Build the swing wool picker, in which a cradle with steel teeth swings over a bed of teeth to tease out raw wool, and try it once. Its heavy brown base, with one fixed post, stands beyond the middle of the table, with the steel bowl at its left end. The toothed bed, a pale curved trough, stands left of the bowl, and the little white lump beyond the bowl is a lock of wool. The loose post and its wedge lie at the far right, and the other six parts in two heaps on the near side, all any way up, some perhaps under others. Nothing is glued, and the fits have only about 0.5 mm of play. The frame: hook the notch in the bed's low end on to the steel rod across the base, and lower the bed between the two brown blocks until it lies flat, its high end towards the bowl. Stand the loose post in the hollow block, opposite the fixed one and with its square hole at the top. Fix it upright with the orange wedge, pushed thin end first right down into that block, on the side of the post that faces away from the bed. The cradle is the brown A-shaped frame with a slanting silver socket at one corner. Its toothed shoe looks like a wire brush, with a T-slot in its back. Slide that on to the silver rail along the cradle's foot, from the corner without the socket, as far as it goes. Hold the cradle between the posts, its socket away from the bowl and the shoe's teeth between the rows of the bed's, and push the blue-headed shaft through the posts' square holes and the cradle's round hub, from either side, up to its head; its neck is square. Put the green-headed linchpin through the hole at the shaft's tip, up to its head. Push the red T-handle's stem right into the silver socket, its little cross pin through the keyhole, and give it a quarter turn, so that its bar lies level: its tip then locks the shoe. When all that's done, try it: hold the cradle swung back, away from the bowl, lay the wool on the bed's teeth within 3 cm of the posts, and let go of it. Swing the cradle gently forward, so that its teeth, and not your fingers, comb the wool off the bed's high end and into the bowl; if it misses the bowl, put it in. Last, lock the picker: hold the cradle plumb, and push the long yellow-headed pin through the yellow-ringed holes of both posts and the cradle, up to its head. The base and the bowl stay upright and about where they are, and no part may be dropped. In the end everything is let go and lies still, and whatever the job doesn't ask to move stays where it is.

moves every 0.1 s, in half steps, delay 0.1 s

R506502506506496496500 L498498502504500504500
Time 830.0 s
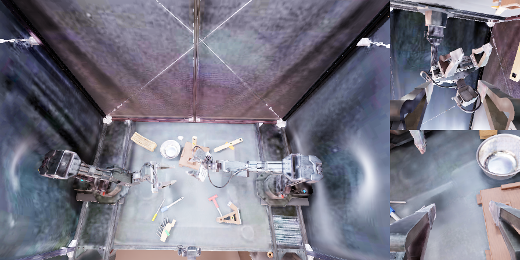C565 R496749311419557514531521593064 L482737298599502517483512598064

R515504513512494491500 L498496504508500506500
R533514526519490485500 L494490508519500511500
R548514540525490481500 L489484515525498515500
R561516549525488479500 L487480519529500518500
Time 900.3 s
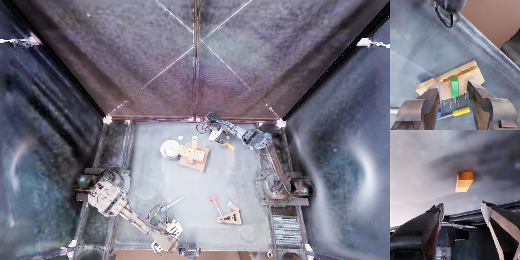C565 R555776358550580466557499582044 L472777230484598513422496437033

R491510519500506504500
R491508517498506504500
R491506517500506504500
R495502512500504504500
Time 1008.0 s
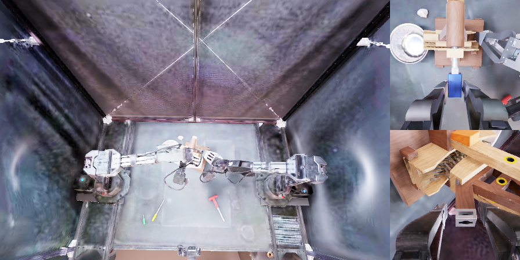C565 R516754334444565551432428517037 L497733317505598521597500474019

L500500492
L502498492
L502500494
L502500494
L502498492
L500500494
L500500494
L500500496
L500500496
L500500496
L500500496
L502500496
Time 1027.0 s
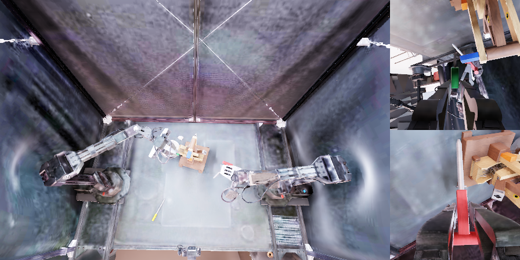C565 R542739308466586539412456519012 L487720322581549468544486589010

R495480520516508507490 L539468548487492483490
R497476524519510509490 L545468554487492481490
R497470526523514511490 L552468567483488479490
R495480518516508507490 L539472550489492483490
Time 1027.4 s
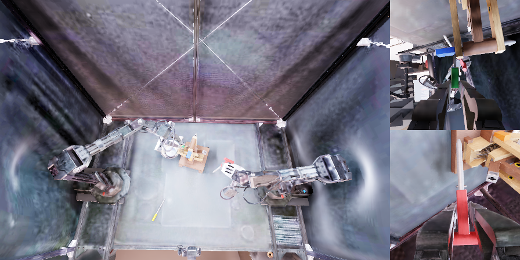C565 R543736313465579550416450522012 L493717331586539469538490592010

R495478520518508507490 L539474550489492483490
R495476524520512509490 L547470556487492481490
R497472526523514511490 L552472567485490479490
R497482518516508507490 L534474546491494482490
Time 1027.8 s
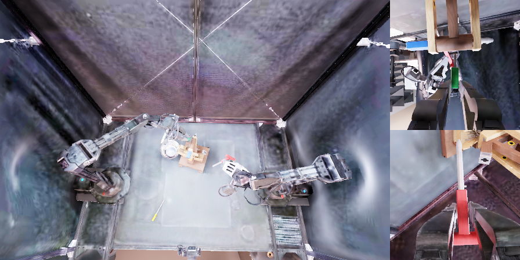C565 R543731317466571561421442523012 L501716341591529471531496595010

R493478522520510507490 L530476540491494484490
R493472528525514511490 L532476538493494484490
R493472526523514511490 L530476538493494486490
R485484525520510509490 L519482525497496488490
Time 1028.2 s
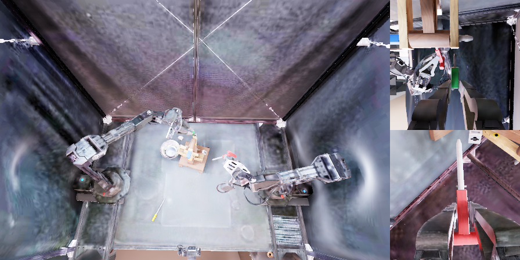C565 R544727321467563571426436523012 L504716347593523473528500596010

R479494525518510507490 L511488513500498492490
R477502523516508505490 L508492508502500494490
R481500521514506503490 L506490506
R483502517510504501490 L506492504
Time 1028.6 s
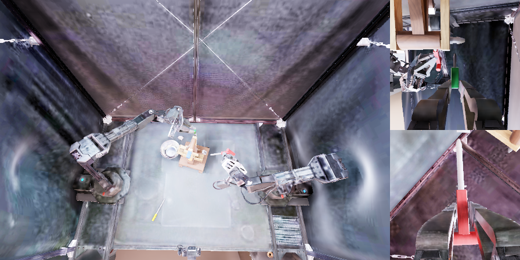C565 R541727324468556577430432521012 L505717349594522473527500596010

R483506513506504502490 L504492504502500494490
R481508511 L504496502
R479506511 L502502502
R481504511504500504490 L504504500
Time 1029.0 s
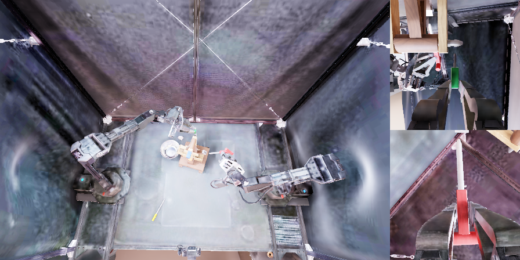C565 R540729325470555578430432521012 L506718349594521474527499596010

R482498509
R488496507 L502494498
R490496507 L502492500
R492496506 L502490500
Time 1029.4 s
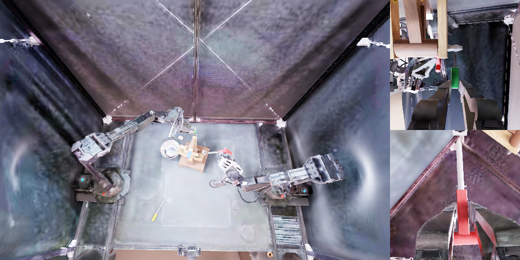C565 R539729325469554579431431520012 L506720349594521474527499596010

R490496505 L502488498
R492496504 L502488500
R494496502 L502490498
R496494500 L502492498
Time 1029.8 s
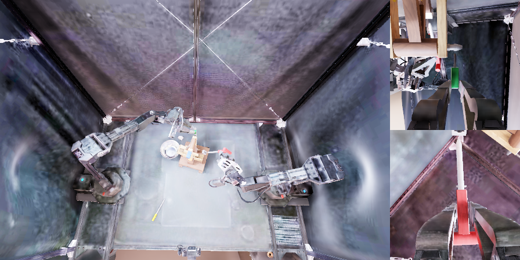C565 R538729326469553579431431519012 L506719349594520474527499596010

R496496500 L502492498
L502492498
L502496498
L500496500
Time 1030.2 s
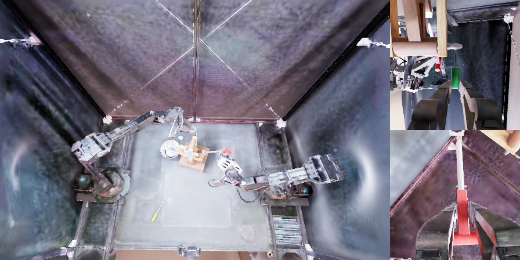C565 R538729326469553579431430519012 L506719349594520474527499596010

L500496500
hold
L502496500
hold
L500500496498506500490
L500504492496512500490
L500506494496510500490
L500510500496504502490
L500506504
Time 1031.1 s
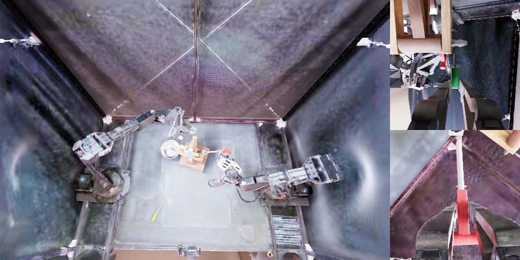C565 R538729326469553579431430519012 L506718347593519468532499595010

L500510504
L500510504
L500510504
L500506504
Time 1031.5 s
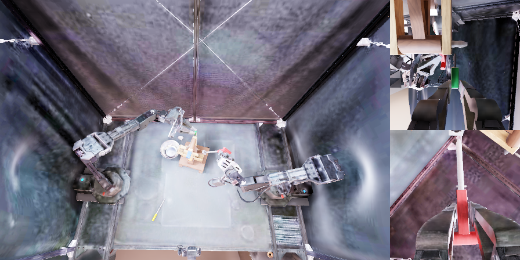C565 R538729326469553579431430519012 L506718347593519468532500595010

L500502504
hold
hold
hold
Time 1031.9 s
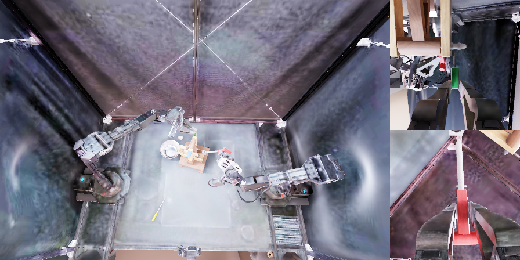C565 R538729326469553579431430519012 L506719348593519468532501595010

hold
L500502500
L498506500500502500490
L498506500
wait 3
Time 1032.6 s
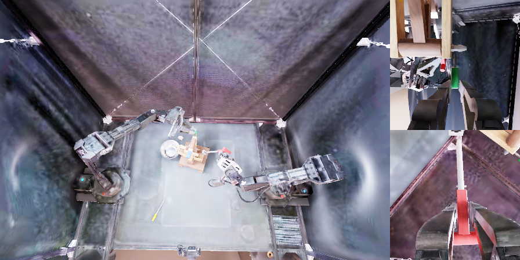C565 R538729326469553579431430519012 L506720348593519467533502594010

hold
L502502500
L502502500
L500504502
L502506500
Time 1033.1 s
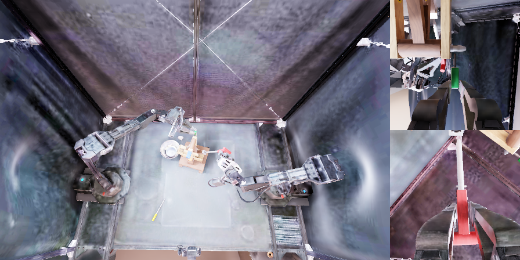C565 R538729326469553579431430519012 L506720348593519467533501594010

L502506500502502500490
L502506500
L502504500
L502506500
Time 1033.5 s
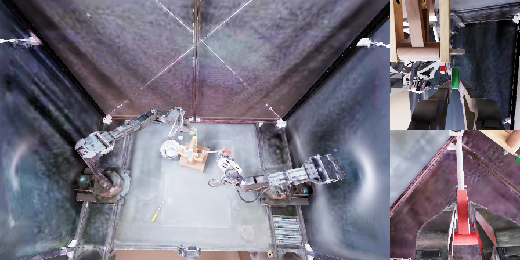C565 R538729326469553579431430519012 L506721348592520467534500594010

L502504500
hold
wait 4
L502506498
L500512498
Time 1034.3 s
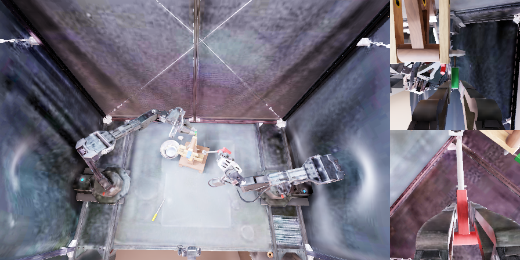C565 R538729326469553579431430519012 L506721348592520467534500594010

L500520498
L500524498
L498526498
L498530498
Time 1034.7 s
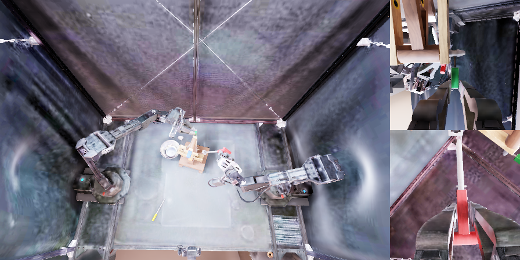C565 R538729326469553579431430519012 L507721348593518467534498594010

L498536496496500506490
L498530496496498506490
L498520496
L498516498
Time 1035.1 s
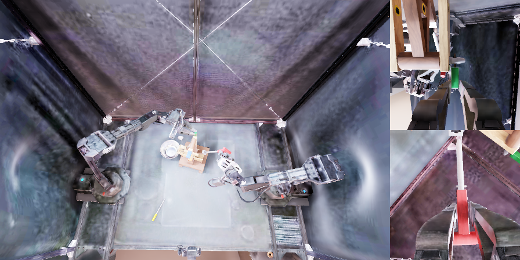C565 R538729326469553579431430519012 L506724348592519467534500594010

L500514498
L500512498
L498508498
L500506498
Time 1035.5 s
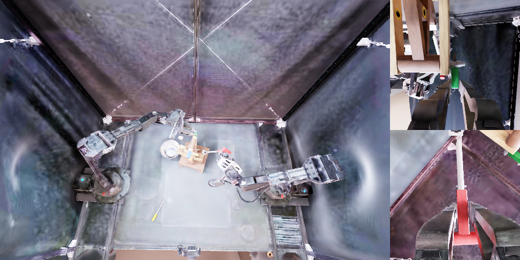C565 R538729326469553579431430519012 L506725348592519467533500594010

L500506498
L498506500
L498506498
L498506500
L500506498
L500504498
L500502498
L500502500500500500514
L498502500500500500510
L498504500500500500507
hold
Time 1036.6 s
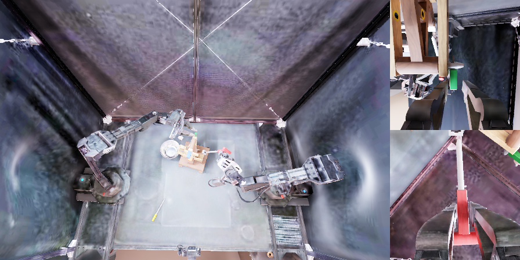C565 R538729326469553579431430519012 L507726349593520468533500594020

hold
hold
L486486503
L470474508
L455464514498498502500
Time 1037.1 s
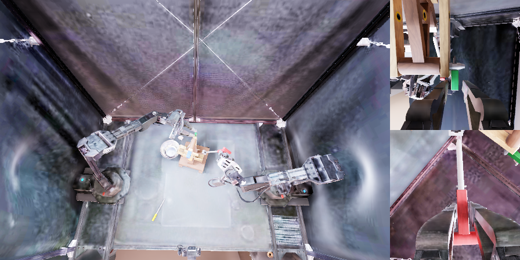C565 R538729326469553579431430519012 L504725349592520467534502594020

L447454517496496502500
L456474510488490507500
L470496502481486513500
L480514495475484517500
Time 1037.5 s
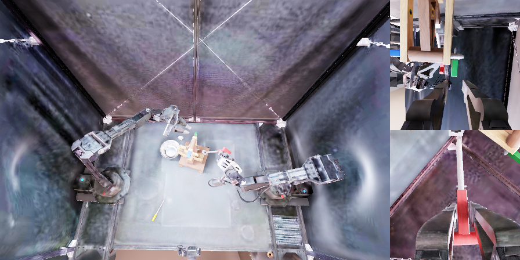C565 R538729326469553579431430519012 L498723351593522470528511595020

L483520491473482519500
L483524489471480520500
L483524489471480520500
L483524487469482520500
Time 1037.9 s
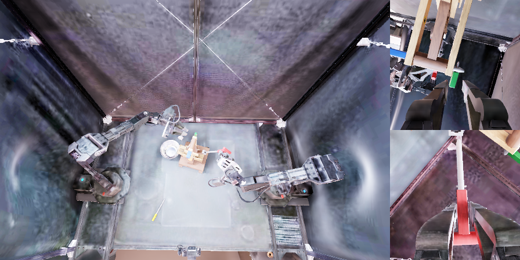C565 R538729326469553579431430519012 L495729350593529476514533593020

L485524487469482520500
L485524485471482520500
L485526485471482520500
L485524485471482520500
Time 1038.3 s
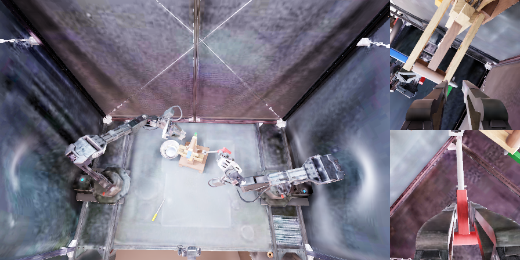C565 R538729326469553579431430519012 L492736349591536481497553585020

L485526487471482520500
L485524489473482519500
L485526487473482519500
L485526487473482519480
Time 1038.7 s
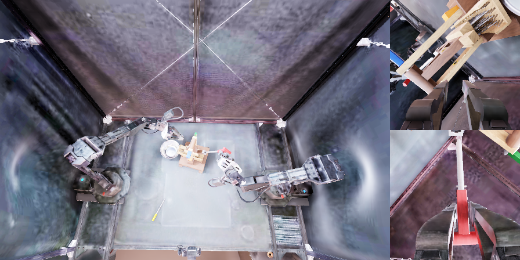C565 R538729326469553579431430519012 L489743347588545484477569568014

L487528487471484520480
L487528487471484520492
L485530487471484520500
L485534487471484522500
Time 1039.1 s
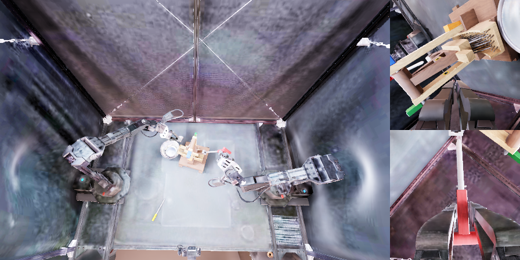C565 R538729326469553579431430519012 L486748346584552484463577552000

L485534487471484522500
L491524490483490513500
L493526490485492513500
L495526490483490513500
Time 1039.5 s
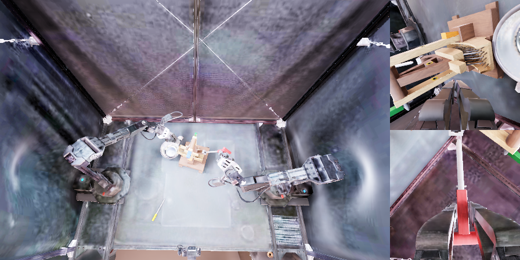C565 R538729326469553579431430519012 L484752345580557483450580534000

L495528490481490515500
L497520490489496511500
L502516492490496509500
L508514492490496509500
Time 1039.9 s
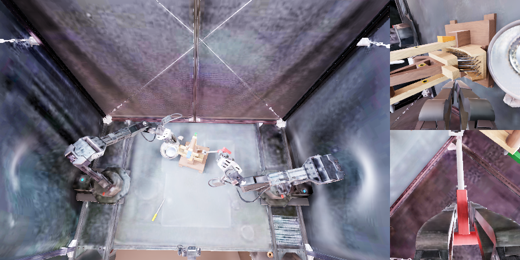C565 R538729326469553579431430519012 L483755344578560482445579525000

L509516489488496509500
L514510491492498506500
L516504495
L514500499
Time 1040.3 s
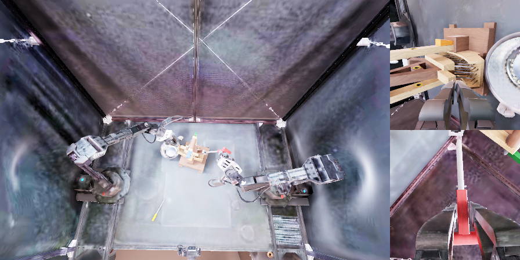C565 R538729326469553579431430519012 L484758342576562480440578518000

L510498499
L508496502
L508498504
L508498504
L508496504
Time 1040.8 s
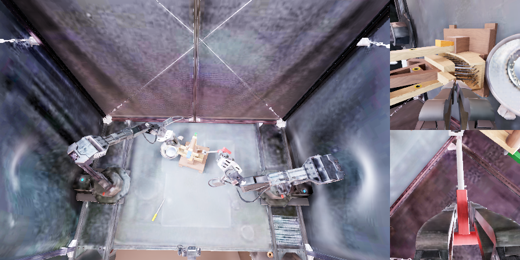C565 R538729326469553579431430519012 L485758342576562480440578518000

L504496502
hold
hold
hold
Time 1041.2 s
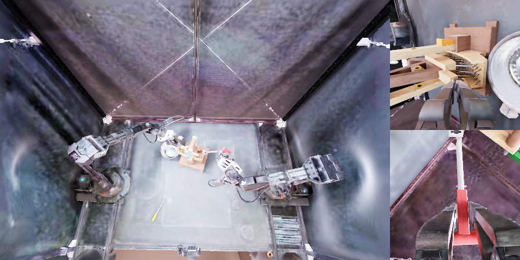C565 R538729326469552579431430519012 L485757342576562480441578519000

hold
R500504498
R502510498502502500490
R500512498504504502490
R500516496
R498516494506500500490
R498516494
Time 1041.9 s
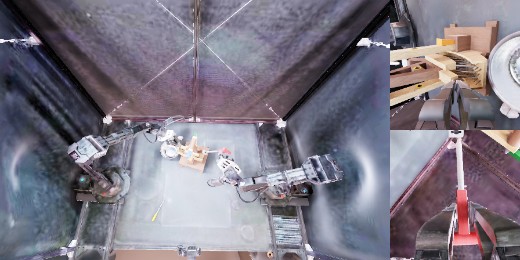C565 R537730326470551581433429520012 L485757342576562480441578519000

R496514498
R494512498502498500490
R494510498
R494510500
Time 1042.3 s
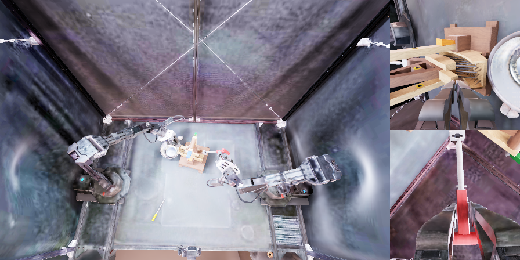C565 R537731326469549581433428518012 L485757342576562480441578519000

R498512500
R496510500
R496510500
R496510502
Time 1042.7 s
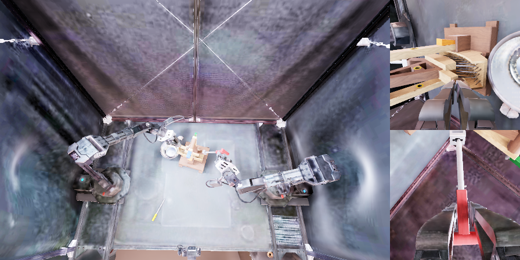C565 R536732326469549581433428518012 L485757342576562480441578519000

R498508502
R500506502
R500504502
R502506502
R502504502
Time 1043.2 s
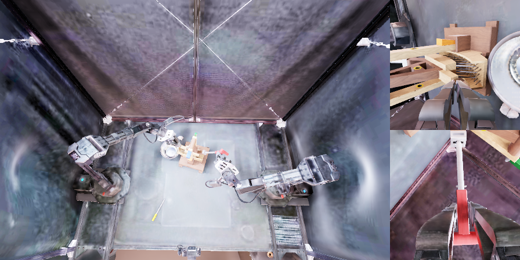C565 R535733326469549581433428518012 L485757342576562480441578519000

R502502502
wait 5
R498504502500504500490
R496508502
R490508503
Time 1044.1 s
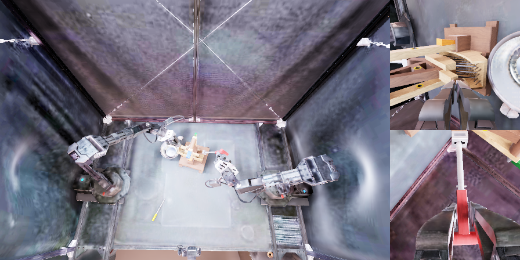C565 R535734326470549582433428518012 L485757342576562480441578519000

R488510503
R486510501
R486512501
R484510499
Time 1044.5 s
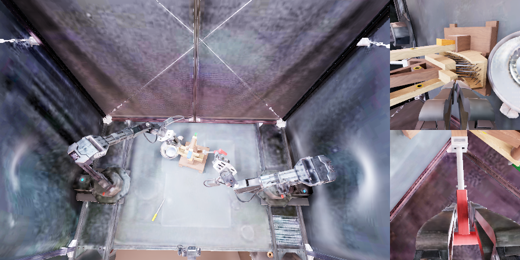C565 R533735327470548582433428518012 L485757342576562480441578519000

R484512499
R486512501
R484512499
R484512499
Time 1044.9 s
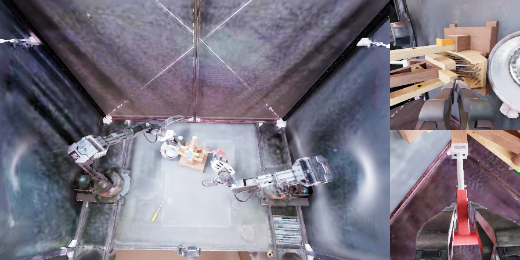C565 R531737328470548582433428518012 L485757342576562480441578519000

R484514499
R488508499
R488508499
R486510499
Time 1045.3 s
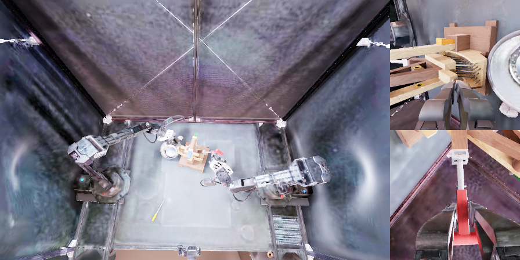C565 R530739328470548582433428518012 L485757343576562480441578519000

R484514501
R482514503
R482514501
R484514499
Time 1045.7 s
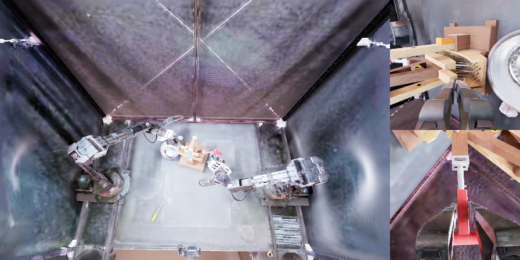C565 R528741328470548582433428518012 L485757343576562480440578519000

R484512499
R484514499 L502500496
R484512501 L502500496
R486512501 L502500496
